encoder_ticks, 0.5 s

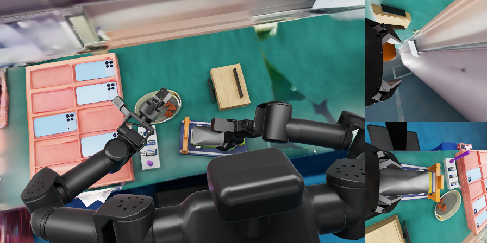R joints -35 -48 70 -129 -34 62 10, 274 -52 71, 10 46 -88, 98 -21 0, 79. L joints -31 64 -76 -111 134 -9 -42, 421 115 262, 63 -74 24, -25 11 96, 96. Camera 65 122 1175, 25 -4 -97, -14 -99 0
1655,1498,2848,586,1656,2749,2167,79,1696,2778,1189,790,3570,1941,1571,96

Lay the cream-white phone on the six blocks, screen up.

1660,1503,2861,605,1670,2732,2169,66,1696,2778,1189,790,3570,1941,1571,96
